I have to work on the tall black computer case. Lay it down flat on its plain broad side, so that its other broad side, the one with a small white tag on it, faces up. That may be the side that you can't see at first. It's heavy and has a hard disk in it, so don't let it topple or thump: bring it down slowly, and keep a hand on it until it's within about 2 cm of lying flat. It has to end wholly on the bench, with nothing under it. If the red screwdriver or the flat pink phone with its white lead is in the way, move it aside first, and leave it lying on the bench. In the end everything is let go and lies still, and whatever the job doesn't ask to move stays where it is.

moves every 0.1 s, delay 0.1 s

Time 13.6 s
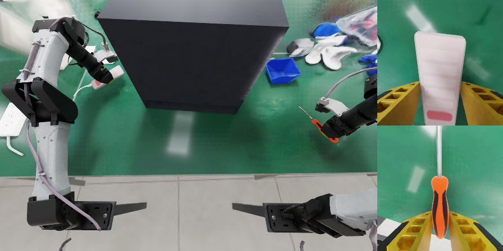C564 R626628306499600499586501551021 L407629375520596519565502424058

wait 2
R500506499 L502507491497501500500
R501511499499500499500 L503514483495502500500
R500512498 L503514483495502500500
R498516495 L503509476494501500500
R497519493 L502494484
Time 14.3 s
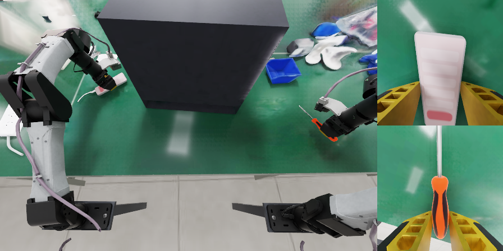C564 R627629307500600501586499550021 L407637373520597514564498424058

R495521491497500502500 L502490488
R494520490497500502500 L502493487
R495518491497499502500 L502496488
R495516491497499502500 L502499489
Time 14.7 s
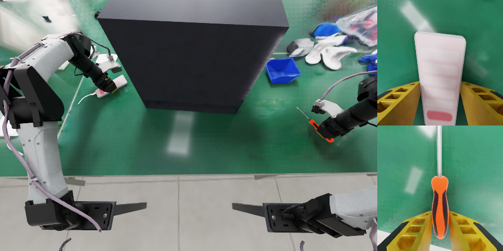C564 R628634308501600501586499550021 L407639371520597516564499423058

R495516490497500502500 L502501489
R494515490497500502500 L502503489
R494511490497500501536 L502502489497500500537
R494508491497500501536 L502501489497500500537
